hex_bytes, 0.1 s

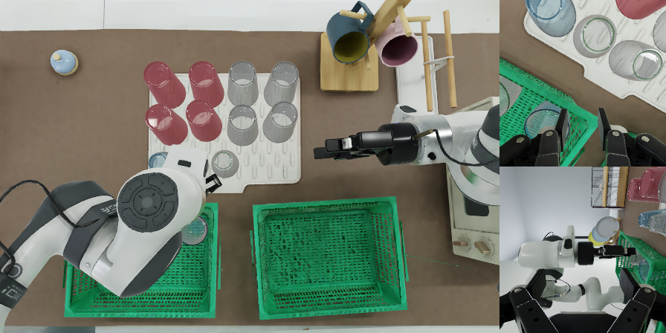R 133 579 92, -100 0 -9, 0 100 0, 87. L -107 726 11, 2 100 3, 85 -3 52, 35. Camera 879, 2 99 11, 100 -2 0

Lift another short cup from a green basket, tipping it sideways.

8008008008008008000187B077382C7F38007EBA50
